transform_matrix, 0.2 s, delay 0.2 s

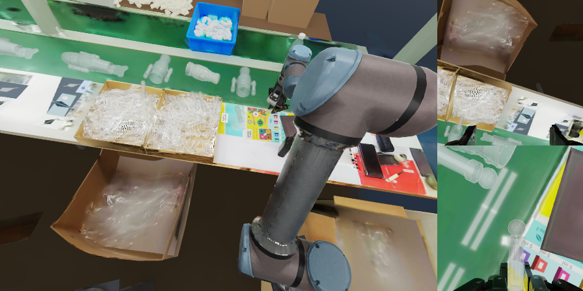R 635 -462 19, 1 0 -100, -99 -16 -1, 22. L 373 365 430, 49 -1 -87, 0 100 -1, 88. Camera 73 -3 757, 47 -18 -86, -21 -97 9
right matrix: 0.156 -0.988 0.008 0.635 -0.988 -0.156 0.003 -0.462 -0.002 -0.009 -1.000 0.019; gripper: 0.022
left matrix: -0.874 0.001 0.487 0.373 -0.004 1.000 -0.011 0.365 -0.487 -0.011 -0.873 0.430; gripper: 0.088

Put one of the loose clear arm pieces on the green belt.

right matrix: 0.060 -0.998 0.005 0.655 -0.998 -0.060 0.004 -0.460 -0.004 -0.005 -1.000 0.055; gripper: 0.000
